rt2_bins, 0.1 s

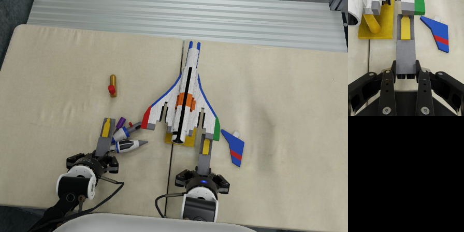R 319 -90 74, 60 -6 -80, -9 -100 1, 34. L 346 199 68, 59 -1 -81, 3 100 1, 34. Camera 98 -28 962, 39 3 -92, 8 -100 0

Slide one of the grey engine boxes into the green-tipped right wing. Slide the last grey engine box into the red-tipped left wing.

0 128 132 129 128 128 128 255 128 123 128 127 128 126 255
